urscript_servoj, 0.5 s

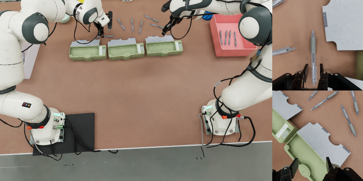R joints 15 15 8 -124 26 143 -43, 521 -240 146, 0 32 -95, 71 -66 -22, 64. L joints -17 45 -14 -93 16 137 55, 613 203 30, 1 0 -100, -100 6 -1, 29. Camera -247 -3 1105, 35 -2 -94, -5 -100 0
servoj([0.2664, 0.2684, 0.1412, -2.1641, 0.4621, 2.5009, -0.7510]) # right
rq_move(73) # right
servoj([-0.2963, 0.7908, -0.2450, -1.6204, 0.2816, 2.3891, 0.9552]) # left
rq_move(171) # left

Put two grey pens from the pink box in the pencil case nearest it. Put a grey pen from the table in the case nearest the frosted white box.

servoj([0.2138, 0.1844, 0.0736, -2.2247, 0.4398, 2.4368, -0.7058]) # right
rq_move(72) # right
servoj([-0.2959, 0.8146, -0.2530, -1.5807, 0.2752, 2.3638, 0.9650]) # left
rq_move(170) # left
